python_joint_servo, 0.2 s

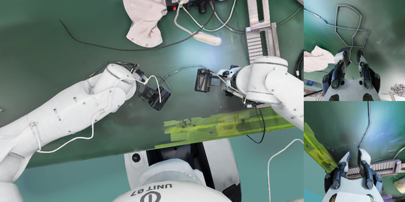R joints -85 -33 67 -121 -45 -28 77, 275 -244 53, 8 20 -98, 92 -38 -1, 21. L joints 20 -65 3 -96 63 -57 -51, 340 37 56, 3 -12 -99, -68 72 -11, 20. Camera 295 -79 857, -3 11 -99, -25 -96 -9
right.servo_j([-1.486, -0.580, 1.163, -2.115, -0.777, -0.491, 1.339])
right.gripper.move(0.021)
left.servo_j([0.353, -1.140, 0.044, -1.669, 1.095, -0.994, -0.882])
left.gripper.move(0.020)

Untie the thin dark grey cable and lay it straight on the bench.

right.servo_j([-1.345, -0.628, 1.022, -2.044, -0.801, -0.471, 1.355])
left.servo_j([0.232, -1.243, 0.211, -1.594, 1.110, -0.998, -0.777])
